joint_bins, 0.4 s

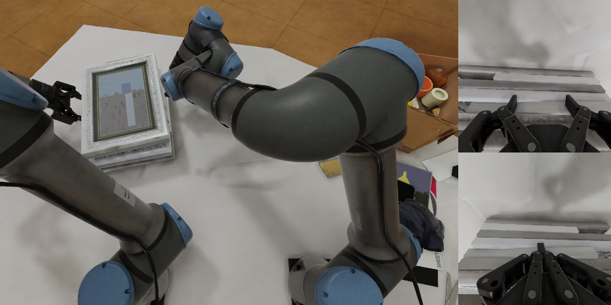R joints -53 -131 -78 -46 122 114, 605 229 109, -16 55 -82, -96 -29 -1, 0. L joints -38 -118 -92 -82 62 -50, 540 514 94, 16 -56 -81, 96 29 0, 88. Camera 79 -5 754, 42 1 -91, 2 -100 0

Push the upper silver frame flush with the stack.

129 128 128 128 128 129 0 127 129 128 128 128 127 254
